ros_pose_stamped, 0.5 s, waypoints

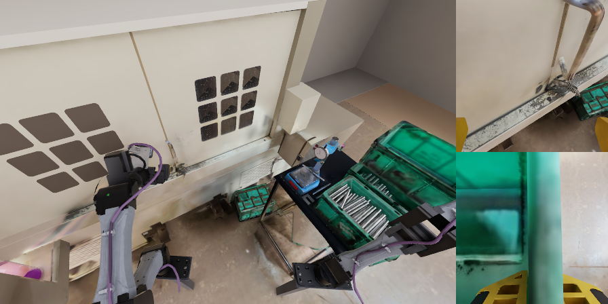R 218 -745 322, 35 -52 -78, -83 -56 0, 10. L 272 356 310, 82 1 -57, 0 -100 -1, 93. Camera -123 56 858, 66 3 -75, 5 -100 1
right_pose: {position: {x: 0.2185, y: -0.7445, z: 0.3220}, orientation: {x: 0.833, y: -0.442, z: 0.293, w: 0.157}}
right_gripper: {position: 0.0101}
left_pose: {position: {x: 0.2720, y: 0.3559, z: 0.3098}, orientation: {x: -0.885, y: 0.003, z: -0.466, w: 0.007}}
left_gripper: {position: 0.0930}

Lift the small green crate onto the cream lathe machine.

right_pose: {position: {x: 0.2300, y: -0.7387, z: 0.3441}, orientation: {x: 0.825, y: -0.428, z: 0.340, w: 0.143}}
right_gripper: {position: 0.0000}
